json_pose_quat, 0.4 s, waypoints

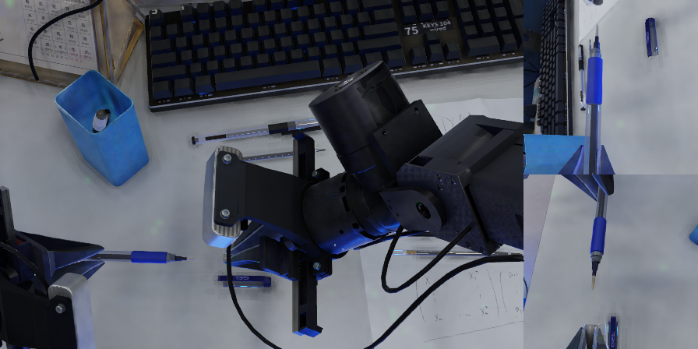R 287 56 102, 2 75 -66, 100 -1 2, 7. L 288 189 98, 57 -68 -47, -62 2 -78, 9. Camera -5 0 715, 52 5 -85, 1 -100 -6
{"right": {"position": [0.287, 0.056, 0.102], "rotation": [0.285, -0.645, -0.644, -0.298], "gripper": 0.007}, "left": {"position": [0.288, 0.189, 0.098], "rotation": [0.056, -0.474, 0.714, -0.513], "gripper": 0.009}}

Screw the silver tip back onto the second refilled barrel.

{"right": {"position": [0.288, 0.067, 0.101], "rotation": [0.282, -0.657, -0.637, -0.290], "gripper": 0.000}, "left": {"position": [0.288, 0.189, 0.097], "rotation": [0.052, -0.476, 0.712, -0.514], "gripper": 0.000}}
